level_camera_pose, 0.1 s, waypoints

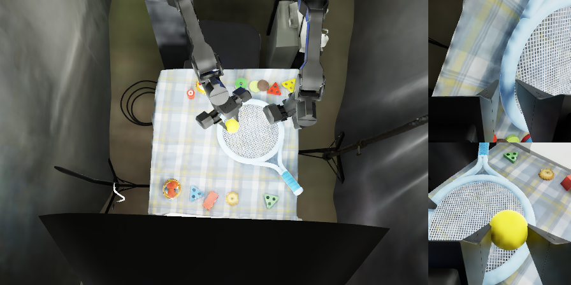R 59 1297 368, 40 72 -57, -82 0 -58, 33. L 229 1356 406, -31 93 -20, -86 -36 -36, 18. Camera 1393, 0 97 23, 100 0 0
R515824342540572443418500442033 L557839352469593480414464464018

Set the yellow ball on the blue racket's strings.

R523825344543572446422500438022 L557839352469593480414464464000
